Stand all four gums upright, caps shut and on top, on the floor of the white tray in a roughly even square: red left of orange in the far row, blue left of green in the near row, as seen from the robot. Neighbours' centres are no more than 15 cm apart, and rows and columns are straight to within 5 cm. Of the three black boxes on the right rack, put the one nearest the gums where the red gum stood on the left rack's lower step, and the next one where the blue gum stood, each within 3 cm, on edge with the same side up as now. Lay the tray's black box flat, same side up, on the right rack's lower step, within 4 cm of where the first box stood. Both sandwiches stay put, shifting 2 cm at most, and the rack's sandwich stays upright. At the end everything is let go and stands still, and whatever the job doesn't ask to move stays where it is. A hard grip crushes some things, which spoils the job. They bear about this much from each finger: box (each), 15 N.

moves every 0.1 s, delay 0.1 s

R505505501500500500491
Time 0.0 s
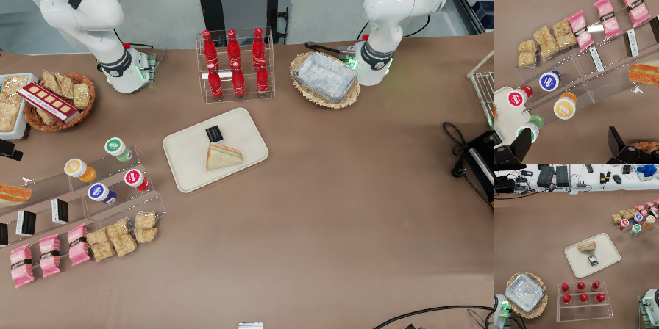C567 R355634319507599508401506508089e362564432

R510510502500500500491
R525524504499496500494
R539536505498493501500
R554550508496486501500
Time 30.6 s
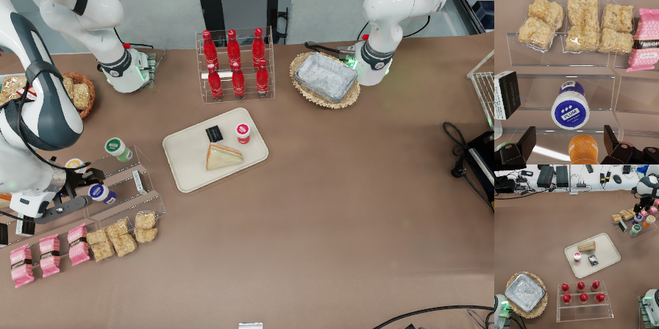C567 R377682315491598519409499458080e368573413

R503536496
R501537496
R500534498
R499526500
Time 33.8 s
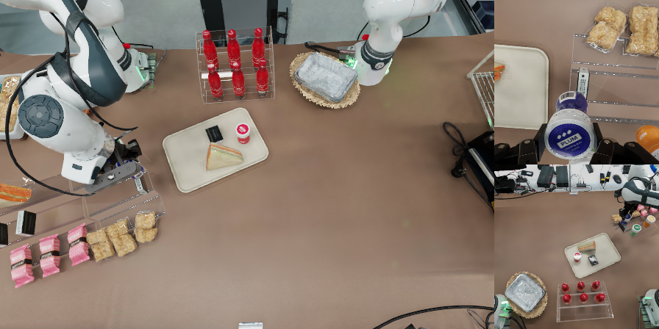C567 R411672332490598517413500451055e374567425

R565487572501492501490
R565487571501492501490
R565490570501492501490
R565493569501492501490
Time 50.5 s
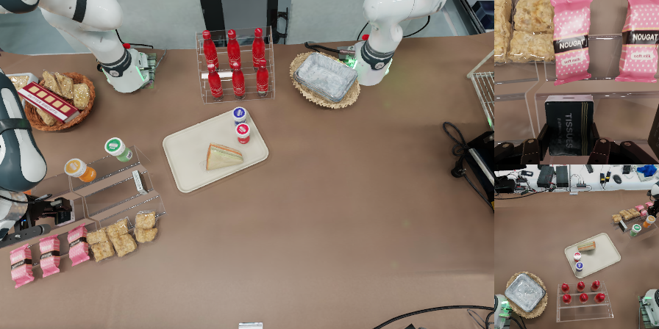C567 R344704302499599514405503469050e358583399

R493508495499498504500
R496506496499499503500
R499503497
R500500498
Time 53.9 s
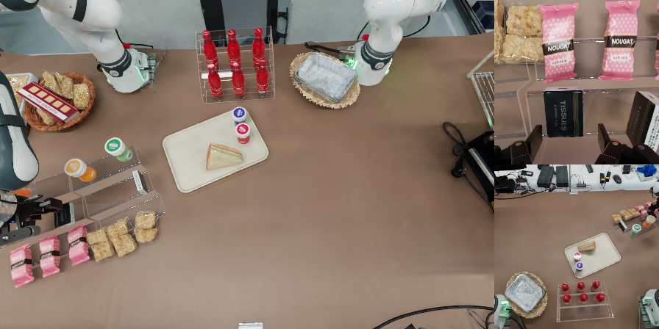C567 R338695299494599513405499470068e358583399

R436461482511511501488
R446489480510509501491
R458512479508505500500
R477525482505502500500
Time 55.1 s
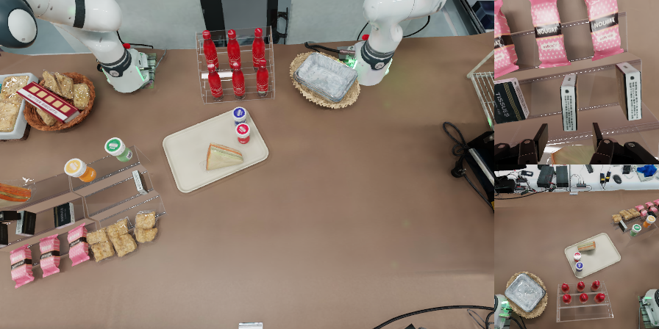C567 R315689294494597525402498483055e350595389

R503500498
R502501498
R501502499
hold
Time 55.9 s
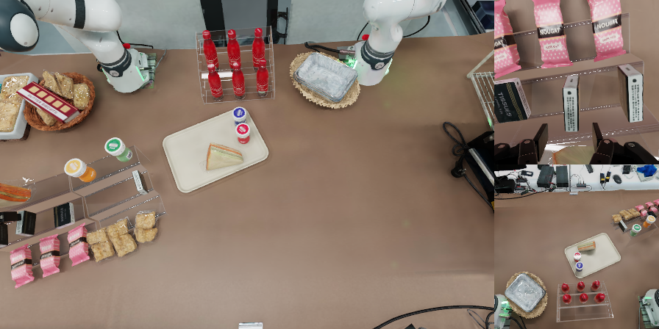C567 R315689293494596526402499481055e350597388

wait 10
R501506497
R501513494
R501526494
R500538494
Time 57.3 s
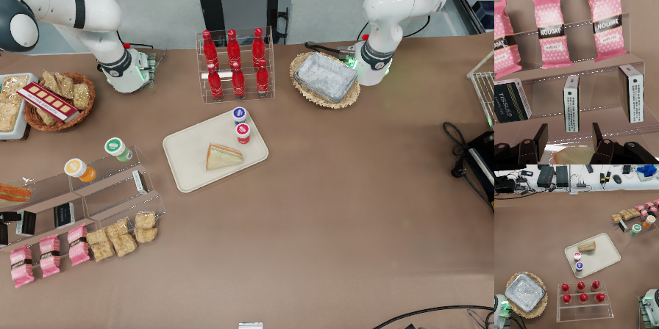C567 R316690293495596526402500482055e350597388

R499541494
R498538496
R499529497
R499520498
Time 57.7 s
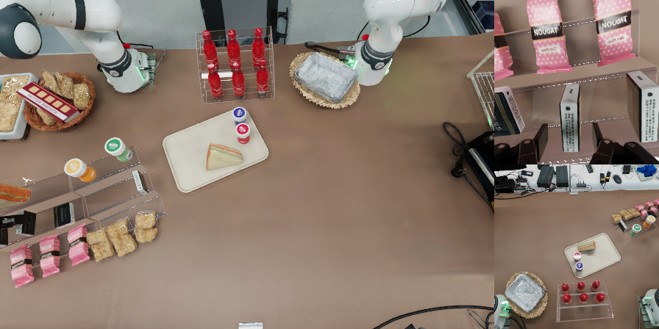C567 R315699294495596527402501481055e350600386

R499513498
R499510497
R500508497
R500507497
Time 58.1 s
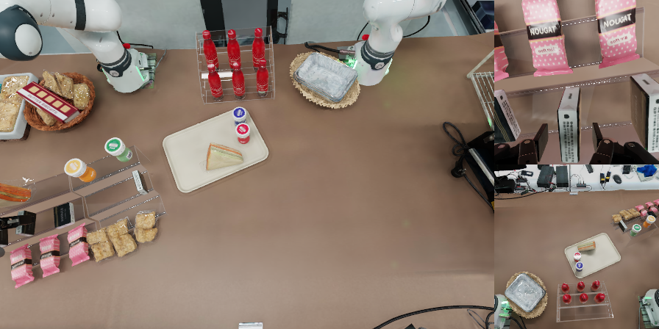C567 R315702294495596527402501481055e350601386

R500507497498500500463
R500507497498500500463
R500507497498500500466
R500506498498500500477
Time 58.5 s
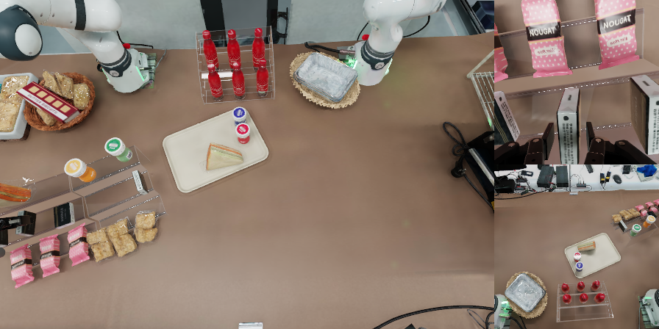C567 R315702293495596527402500481036e350601386

R500503499499500500487
hold
hold
hold
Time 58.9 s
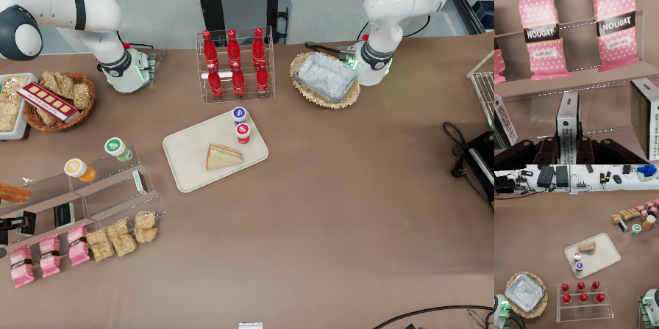C567 R315704293495597525402500481018e350601386

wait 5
R501493499
R501486497
R510468496
R519452496
R530443500501499500500
R538441504502498501500
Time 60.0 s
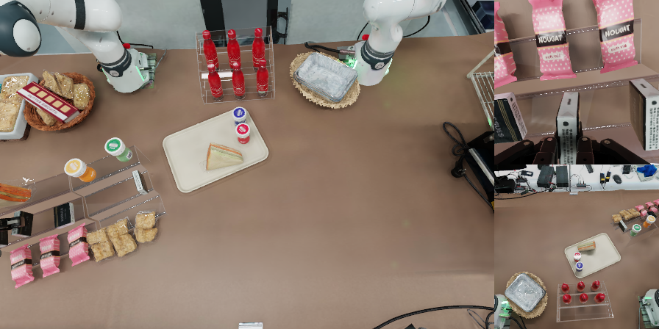C567 R318697291496597524402500480018e351599387

R534454506502498501500
R527468508503499502500
R514484508503500502500
R504495509503501502500
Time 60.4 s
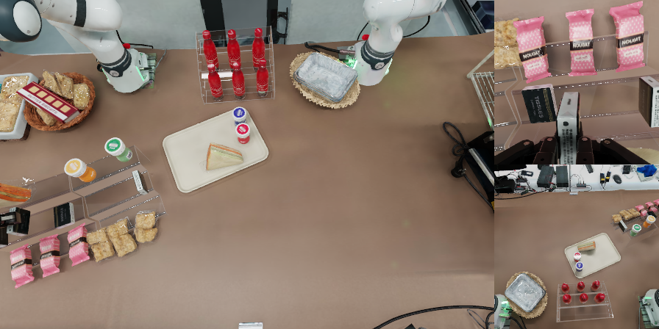C567 R329682291496597522403501478018e354593390

R498500508503501502500
R497500508503501502500
R497499507503501502500
R497498506502501502500
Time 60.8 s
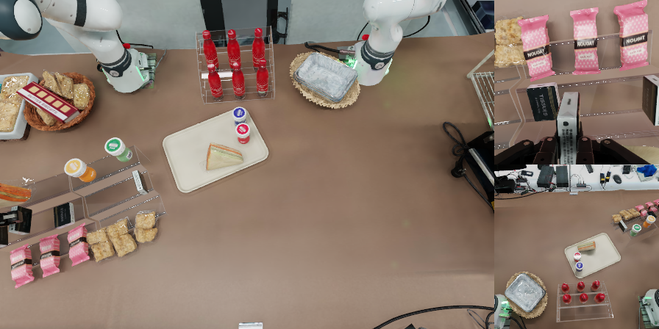C567 R330682292496597523403501477018e355592391

R496497505502501502500
R496497504
R496497503
R498498501
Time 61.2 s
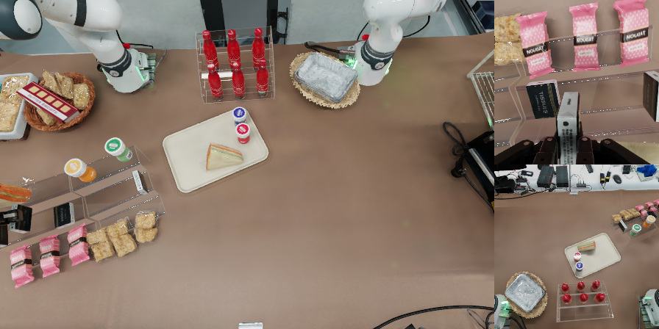C567 R329682293496597525402501479018e355592391

hold
hold
hold
hold
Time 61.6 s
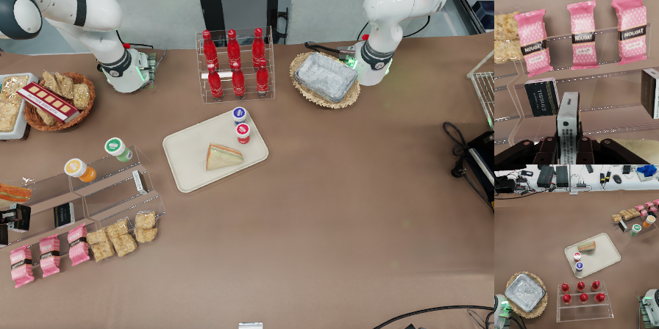C567 R329682293495597525402500479018e355592391

hold
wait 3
R505497501
R511494503
R527486508500498500500
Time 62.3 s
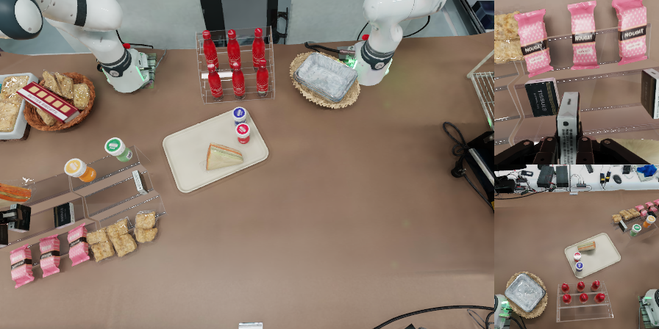C567 R329682293494597525402500478018e356592391

R541479513500497500500
R560473522500494500500
R573469529500491500500
R582475536500488500500
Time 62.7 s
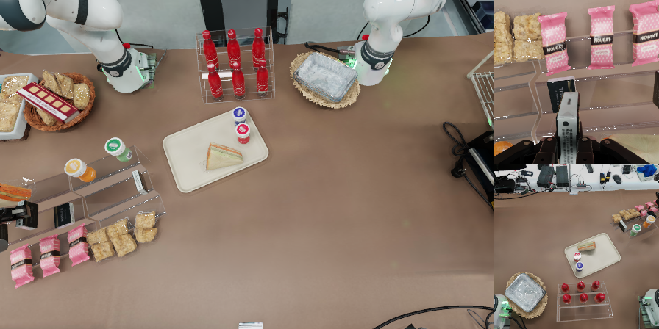C567 R341676295493597525403500475018e360588394

R584483541500487500500
R574502542500488500500
R563520540500490499500
R544542533499493499500
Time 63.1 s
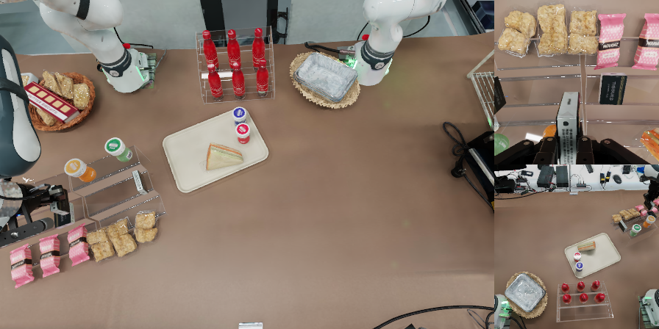C567 R367671304490596525407500463018e367580403

R530558528498496499500
R515563521
R507562517
R502551511
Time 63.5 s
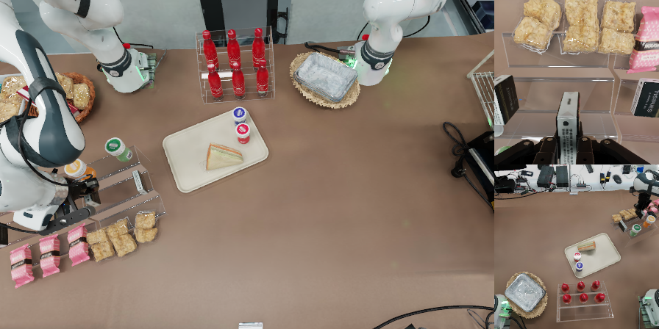C567 R377686312489596526409500459018e370577406

R501543506
R501532501
R501525499
R501518497
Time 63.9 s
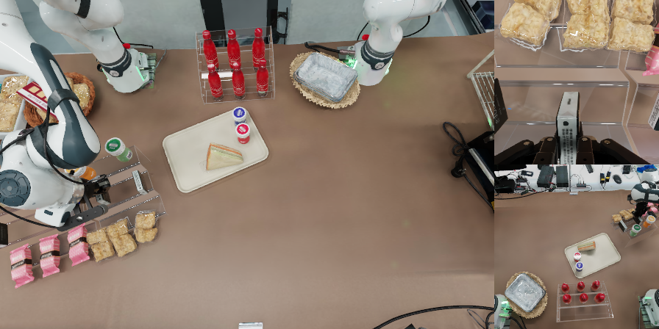C567 R377698316489596526409500459018e370578405

R501514496
R501512495
R501511495
R501509495
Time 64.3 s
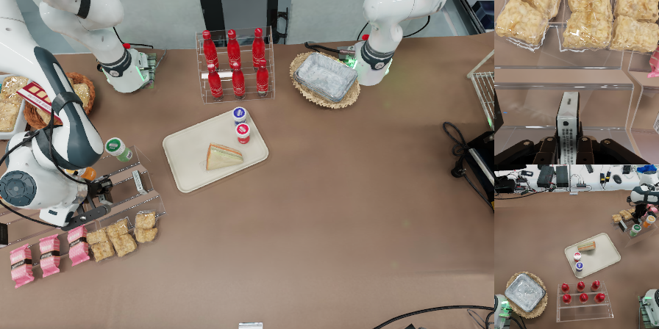C567 R377701316489596525409500458018e370579404

R501508495
R501507495
R501506494
R501506496
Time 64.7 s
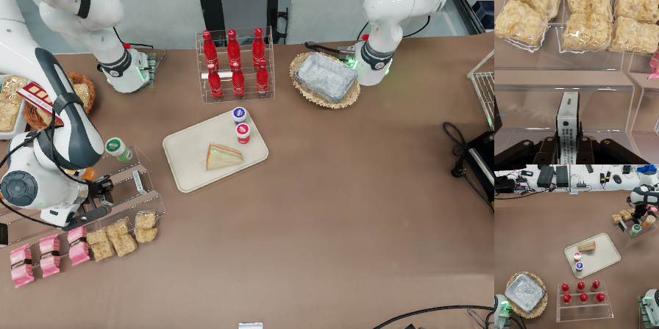C567 R377701316489596525409500458018e370579404

R501504497
R502502499
hold
hold
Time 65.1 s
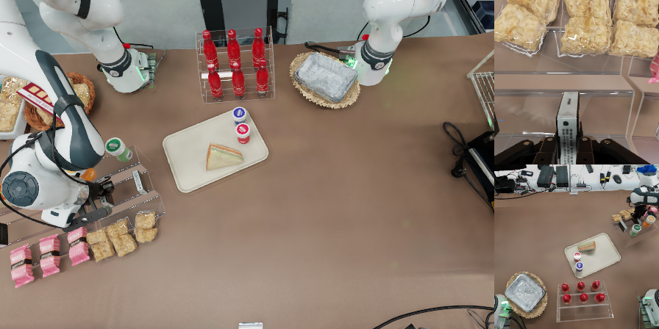C567 R377703315489597523409500459018e370579403

hold
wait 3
R499501500
R499504500
R499504500500500500524
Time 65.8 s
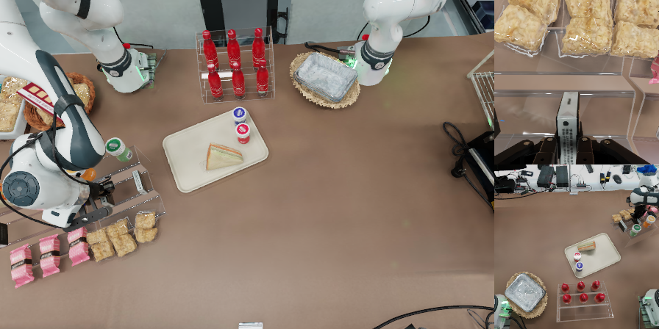C567 R377703315489597523409500459018e370579403

R500504500500500500524
R500503500500500500521
R500503500500500500510
R500503500
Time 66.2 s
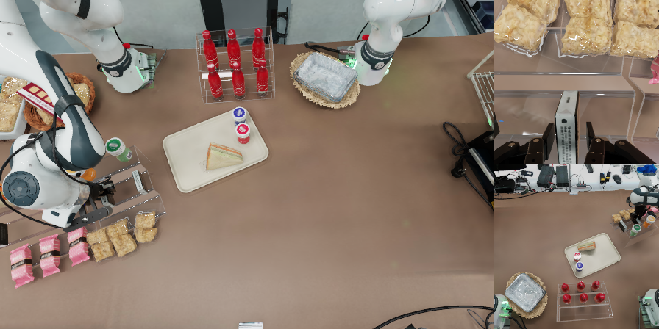C567 R377703315489597523409500459042e370579403

R500503500
R500503500
hold
hold
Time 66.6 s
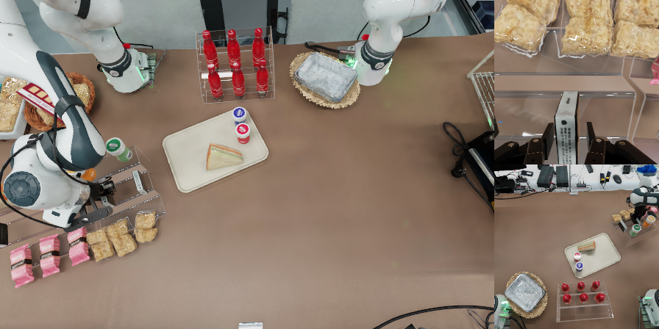C567 R377704315489597523409500459042e370579403

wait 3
R500493500
R500486500
R500467500
R500448500
R499425502
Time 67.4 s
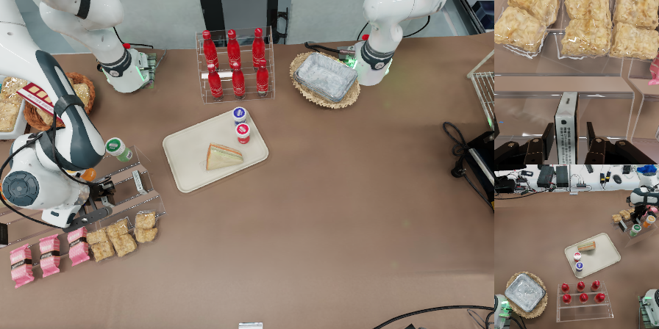C567 R377702314490597523409500459042e370579404

R499409504
R495407512500500499500
R490411519498499498500
R480433531490499494538
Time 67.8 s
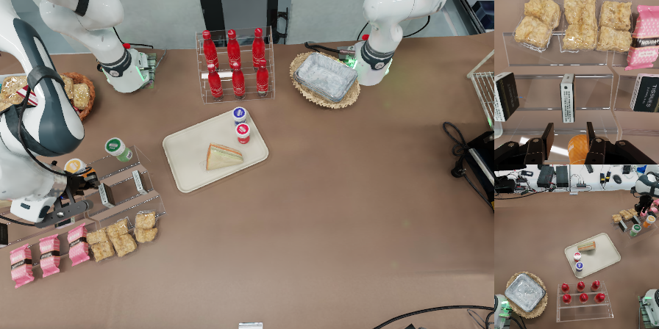C567 R376679314489597521408498460042e369573413

R472451542484498490538
R471475549483498489535
R473491553485498489525
R484504543490498491515
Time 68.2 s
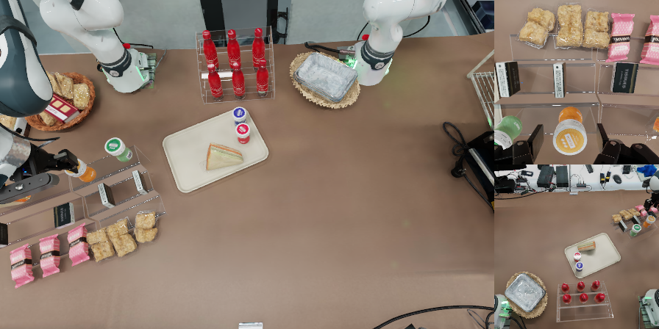C567 R368664320493600507408497460070e366565430

R495512531495498493505
R503510518497498495500
R506507509499498495500
R506502505499498496500
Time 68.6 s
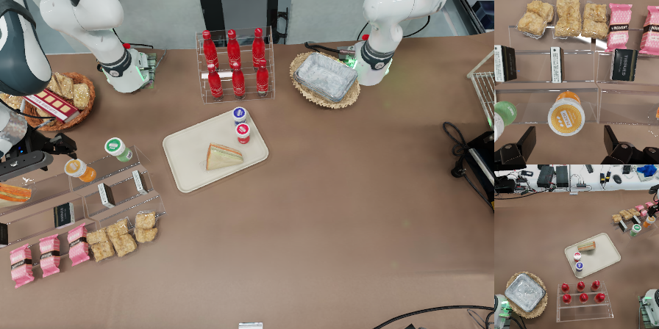C567 R363666328496600501408497460080e364562442

R506498503499498496500
R506497502499498496500
R506497503499498496500
R505497503500499496500
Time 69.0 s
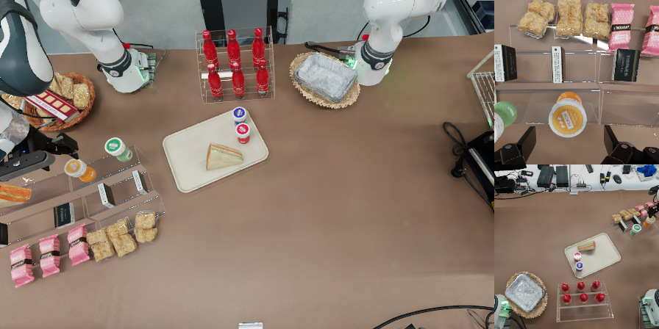C567 R364667329497600500409498460080e364562443

R503498503
R501498502
hold
hold
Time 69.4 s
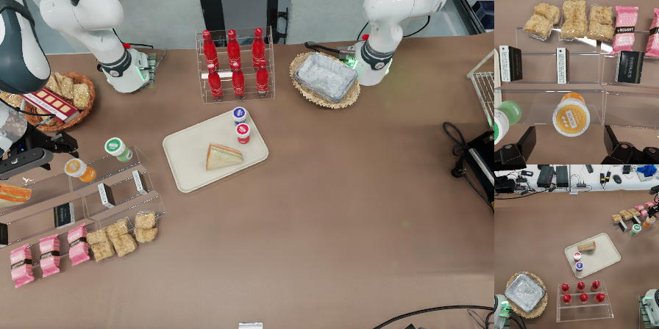C567 R365666329500600500409500459080e364562444

hold
hold
hold
hold
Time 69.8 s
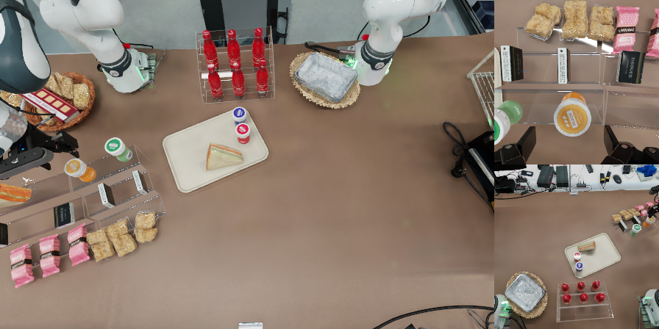C567 R365666329500600500409500459080e364562444

hold
R499508501
R499516501
R499527500
R500536497
R500535495
R500532494
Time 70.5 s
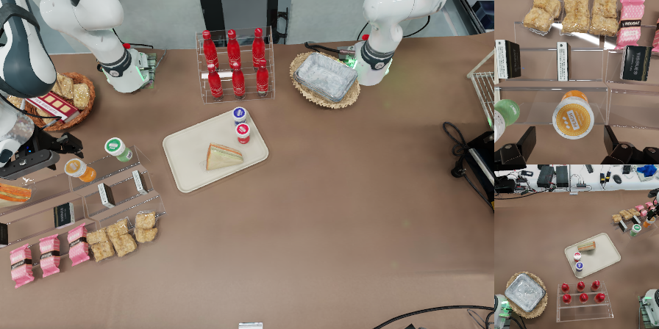C567 R365672331500600501409501459080e364562443

R500523493
R501516493
R501511493
R501508493
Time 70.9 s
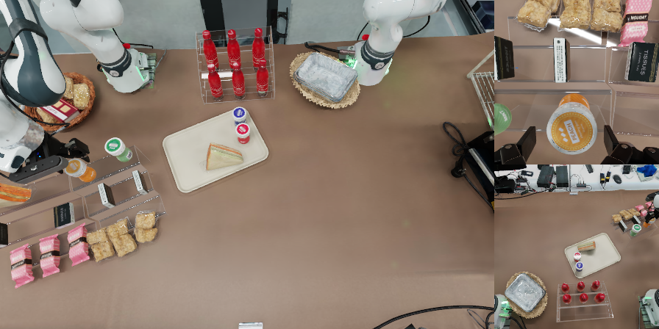C567 R365679331500600502409501459080e364562440

R501506493
R501505493
R501504494498500500460
R500504494498500500460
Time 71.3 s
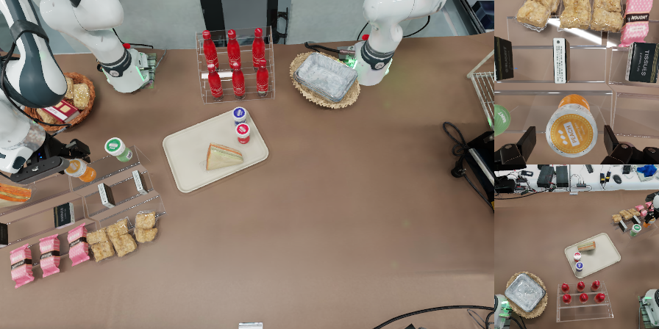C567 R365680331500600501409501459079e364563439

R500504495498500500460
R500503497499500500460
R500502498500500500460
R500502498500500500460
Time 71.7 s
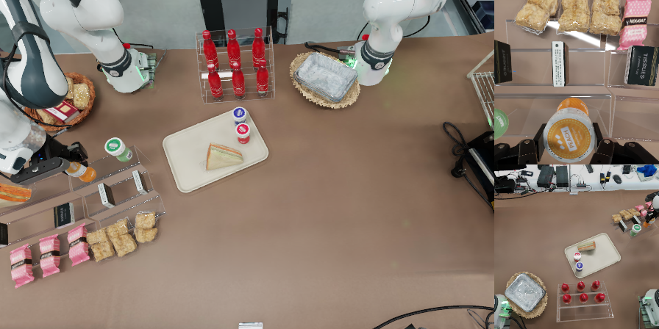C567 R365680330500600500409500459056e364563439

R500502499500500500460
R500502499
R500502499
R500502499
hold
R500494499
R500487499
R500466499
R501446499
R505420504
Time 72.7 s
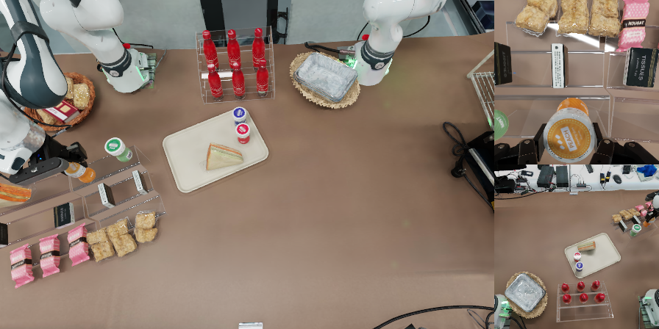C567 R365678329500600499409500459056e364562439

R510401509
R522394517
R533395523
R550411532
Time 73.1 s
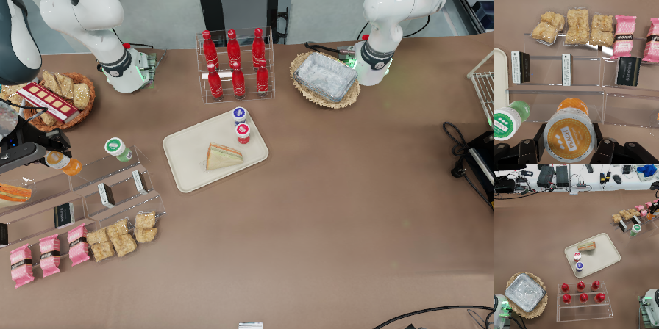C567 R368655328501600499409500458056e364561446

R562425538502504501490
R572447543502505502490
R577463546502507502490
R579480547502508502490
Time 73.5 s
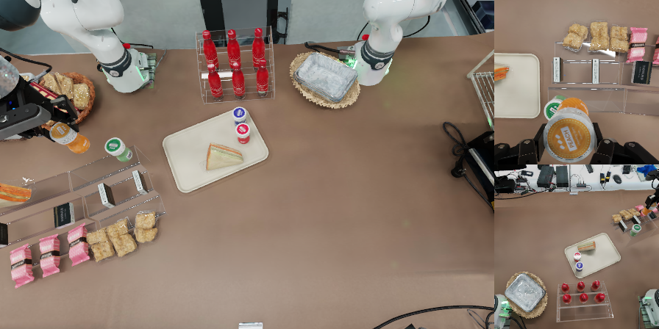C567 R389635336502600498409501459056e366561455

R578491548502508502490
R576500548502509502490
R574507549502509502490
R572513548501509502490
